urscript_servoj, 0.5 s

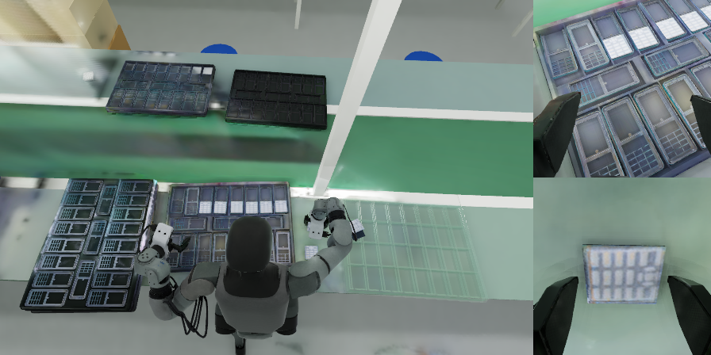R joints -70 -54 54 40 -49 -72 52, 282 -219 17, -3 -1 -100, 16 99 -2, 62. L joints 15 40 77 -51 -14 77 -85, 154 282 168, 76 -29 -59, -35 -94 0, 82. Camera -168 -34 1167, 50 2 -87, 7 -100 2
servoj([-1.2287, -0.9440, 0.9429, 0.6894, -0.8589, -1.2574, 0.9065]) # right
rq_move(61) # right
servoj([0.2637, 0.6967, 1.3388, -0.8959, -0.2439, 1.3524, -1.4885]) # left
rq_move(0) # left

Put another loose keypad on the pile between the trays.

servoj([-1.2224, -0.9306, 0.9427, 0.7041, -0.9049, -1.2545, 0.8612]) # right
rq_move(60) # right
